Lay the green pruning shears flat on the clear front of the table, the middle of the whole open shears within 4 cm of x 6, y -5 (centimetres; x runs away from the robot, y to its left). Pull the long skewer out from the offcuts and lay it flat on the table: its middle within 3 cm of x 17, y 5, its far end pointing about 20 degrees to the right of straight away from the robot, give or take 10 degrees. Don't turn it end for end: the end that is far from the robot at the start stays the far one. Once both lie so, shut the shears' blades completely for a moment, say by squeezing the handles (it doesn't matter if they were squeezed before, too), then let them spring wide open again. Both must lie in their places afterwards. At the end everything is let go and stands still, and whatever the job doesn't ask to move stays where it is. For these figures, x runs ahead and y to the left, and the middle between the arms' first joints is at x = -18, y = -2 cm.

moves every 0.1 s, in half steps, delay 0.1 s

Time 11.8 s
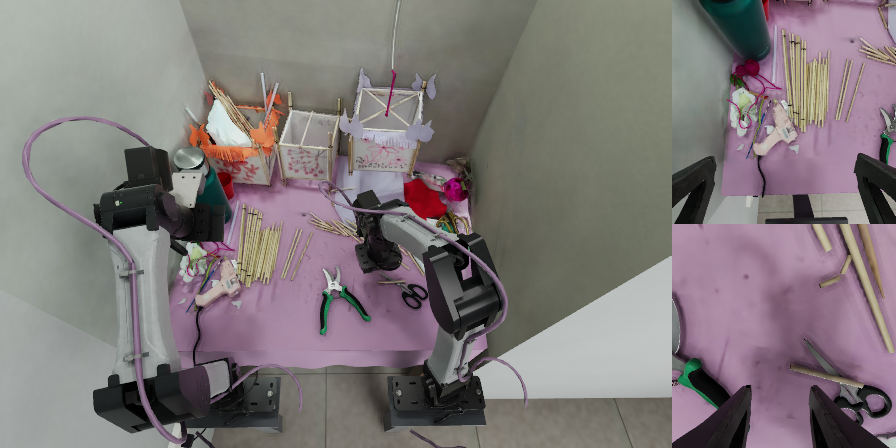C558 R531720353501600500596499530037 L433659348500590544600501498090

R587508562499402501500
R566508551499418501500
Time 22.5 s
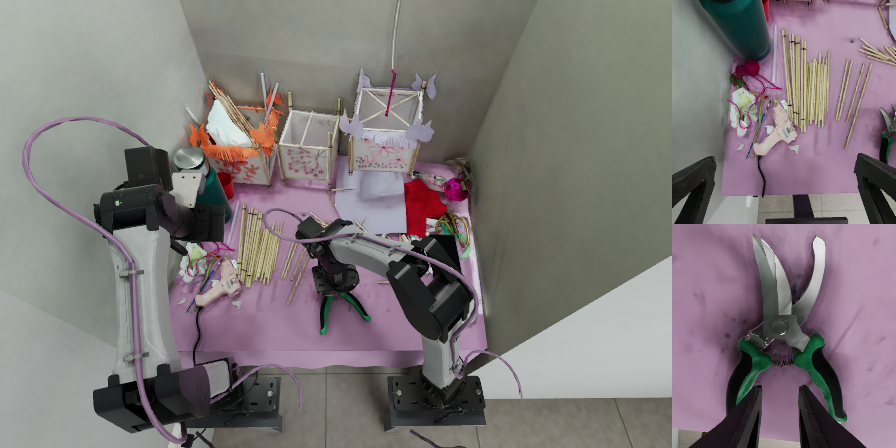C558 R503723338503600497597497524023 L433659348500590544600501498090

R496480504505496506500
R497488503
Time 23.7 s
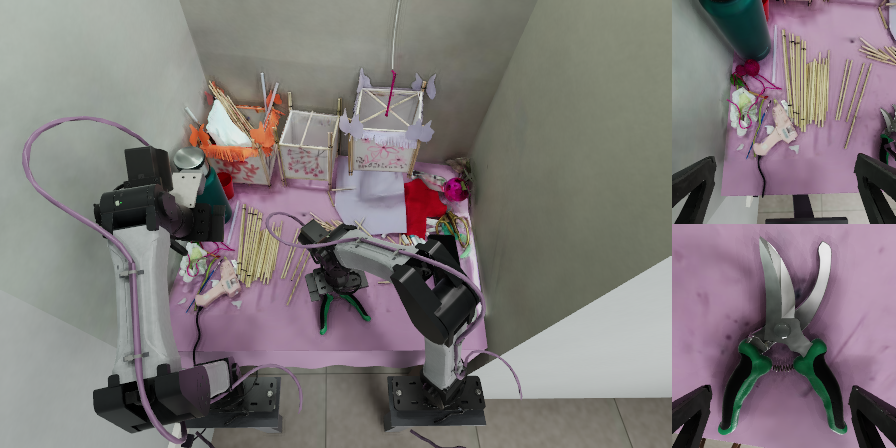C558 R503725338500600500596500527089 L433659348500590544600501498090

R498550504
R497536505
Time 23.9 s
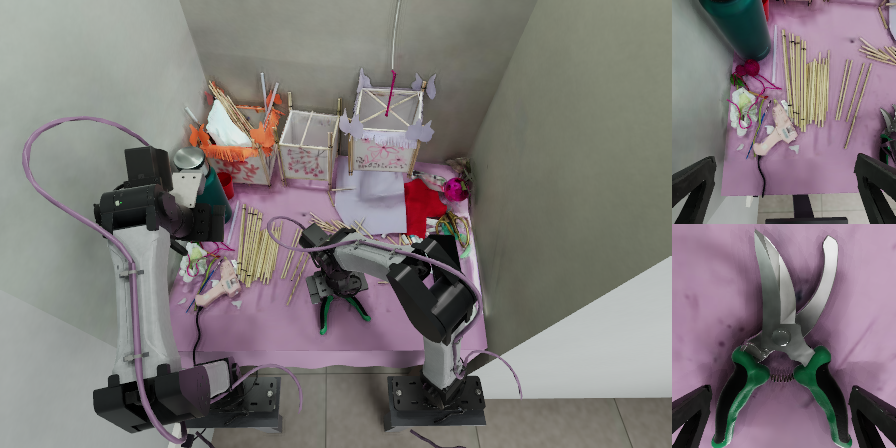C558 R503728338500600501596500527089 L433659348500590544600501498090

R498526504
R501520501
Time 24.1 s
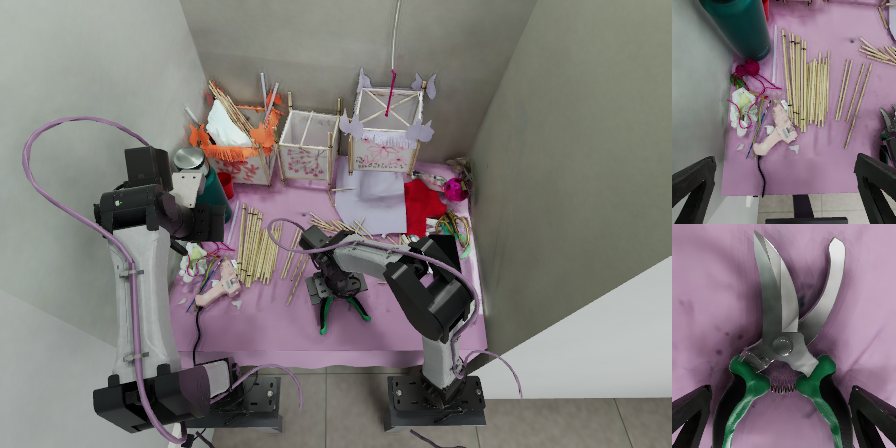C558 R503729338499600501596500527089 L433659348500590544600501498090

R504518499
R506518498496502496500
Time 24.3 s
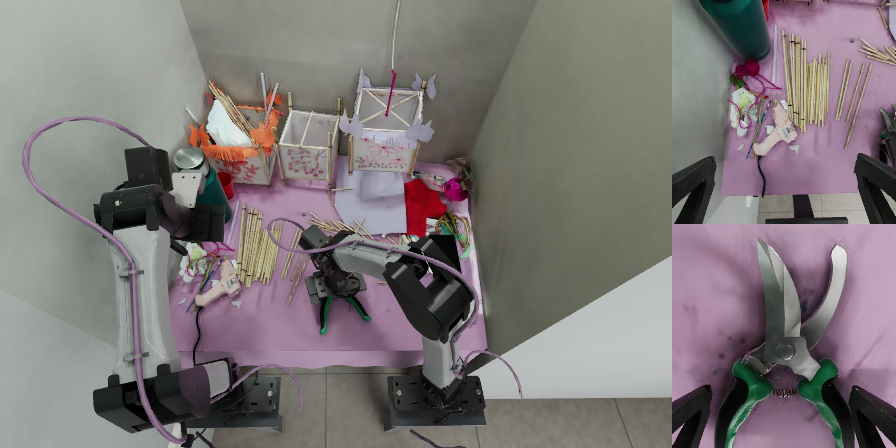C558 R502729338499600502596501528089 L433659348500590544600501498090

R506518498496502496500
R504516496496500496500
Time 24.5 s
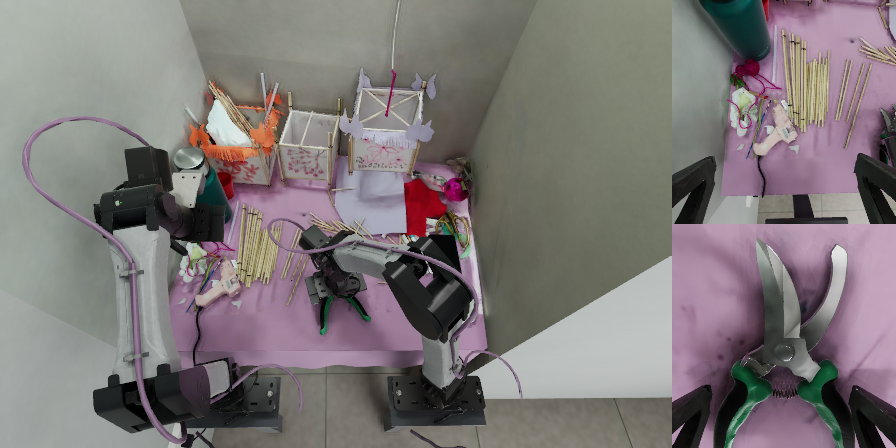C558 R503730338499600501596500527089 L433659348500590544600501498090

R501510499
hold
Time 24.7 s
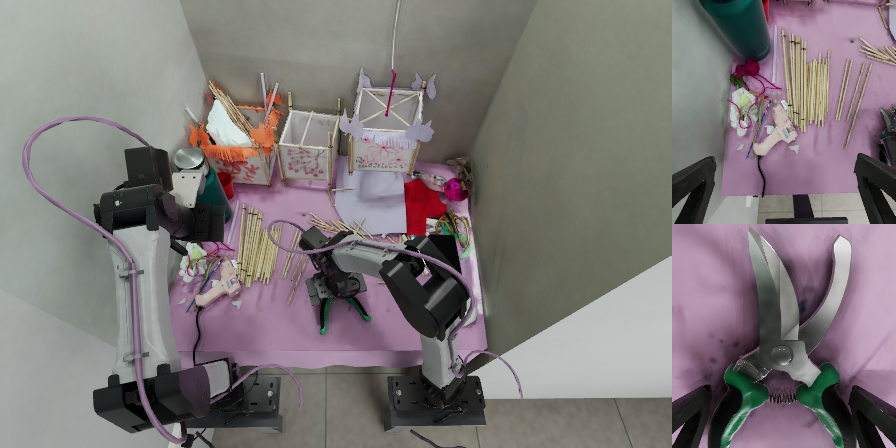C558 R503731338500600500596500527089 L433659348500590544600501498090

hold
hold
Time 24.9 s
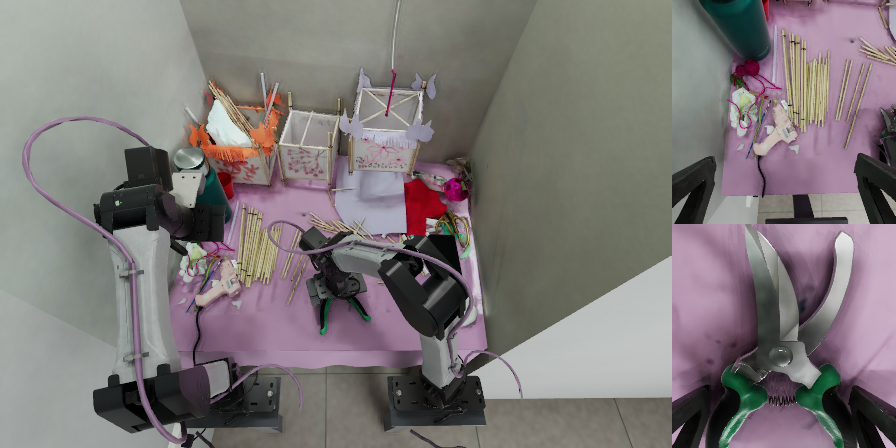C558 R503732338501600500596499527089 L433659348500590544600501498090

hold
R499498501500500500460
R499498501500500500460
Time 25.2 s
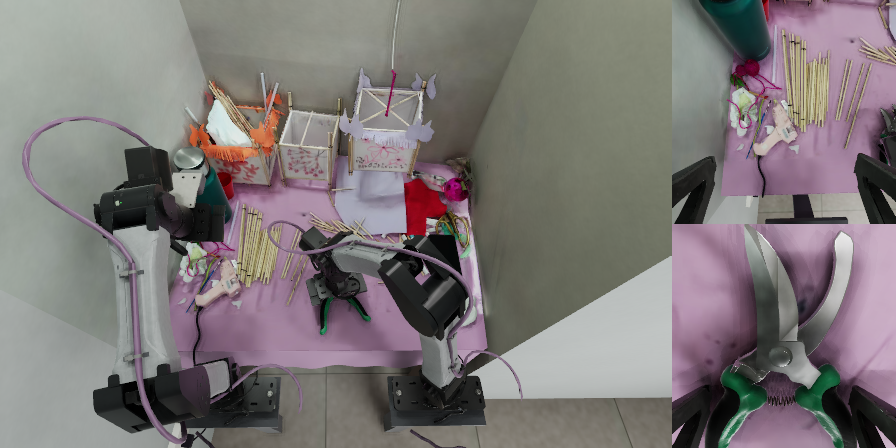C558 R503732338501600500596499527080 L433659348500590544600501498090

R500498500500500500460
R501498499500500500460
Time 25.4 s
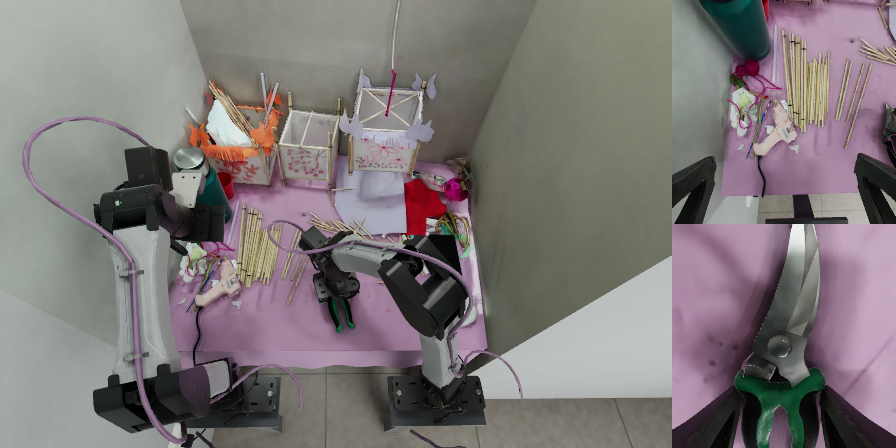C558 R503732338500600500596500527050 L433659348500590544600501498090

R501500499500500500460
R503500500500500500460
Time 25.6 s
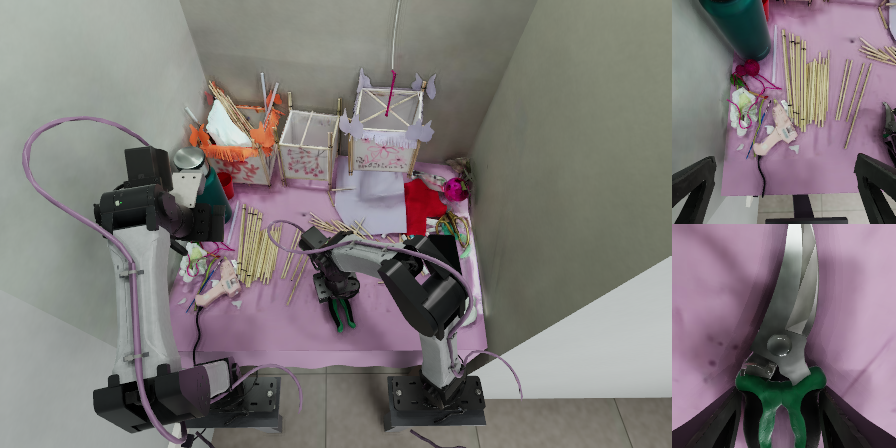C558 R503732338500600500596500527049 L433659348500590544600501498090

R501500499500500500460
hold
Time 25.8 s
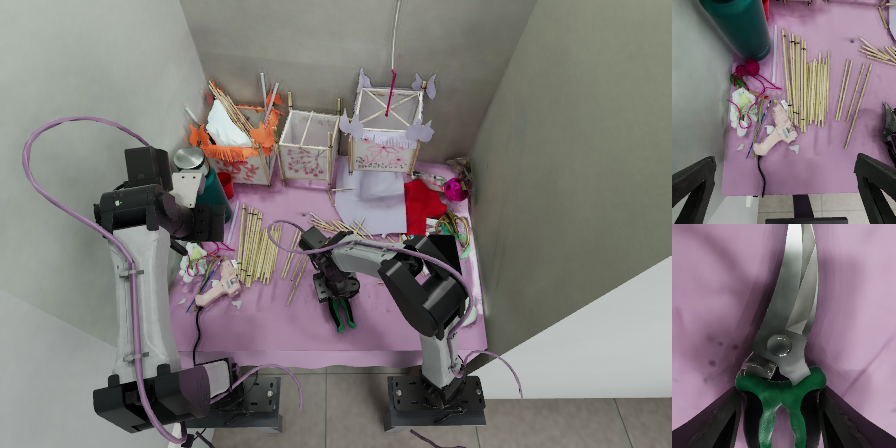C558 R503732338500600500596500527049 L433659348500590544600501498090

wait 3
R501500499500500500540
R501500499500500500540
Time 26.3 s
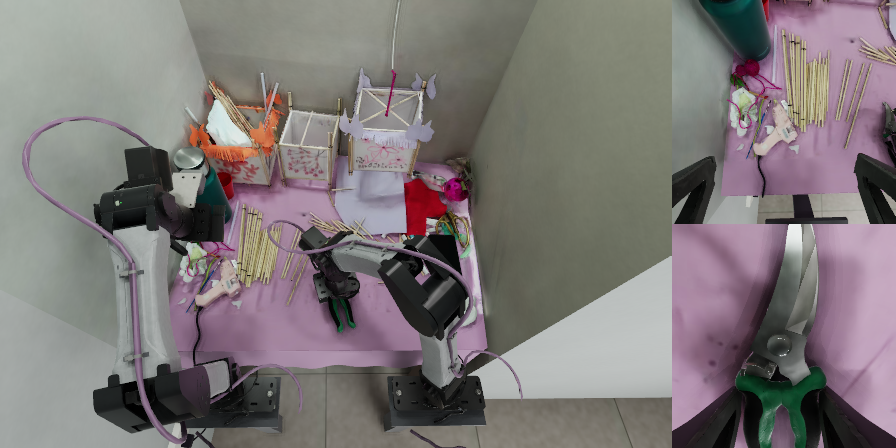C558 R503732338500600500596500527052 L433659348500590544600501498090

R501500499500500500535
hold
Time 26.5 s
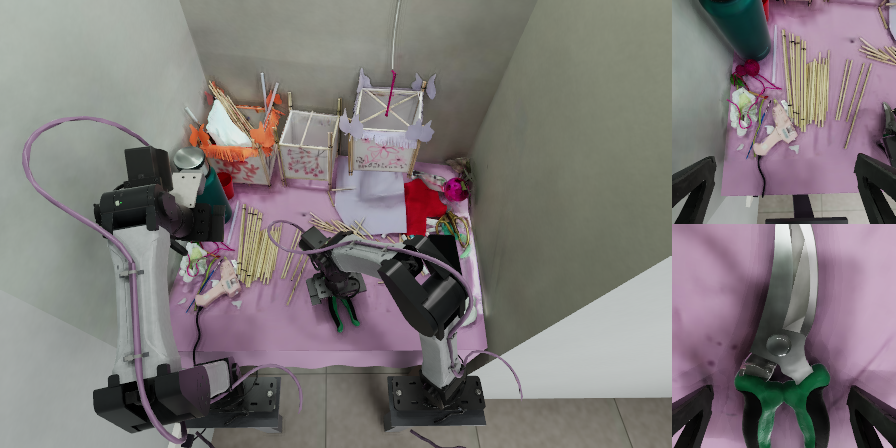C558 R503732338501600500596499527087 L433659348500590544600501498090

hold
hold
